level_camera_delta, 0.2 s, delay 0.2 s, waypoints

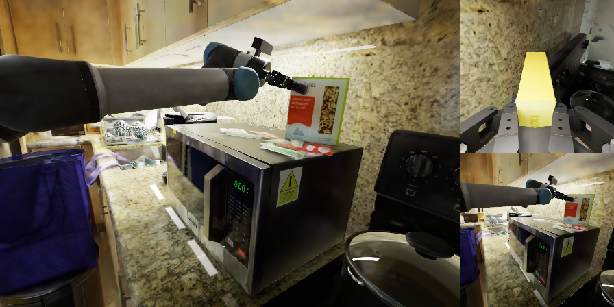R 187 -18 611, 84 31 -44, -46 0 -89, 30. Camera 403, 1 27 96, 100 -5 0

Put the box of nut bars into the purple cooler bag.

R489484493499500497471
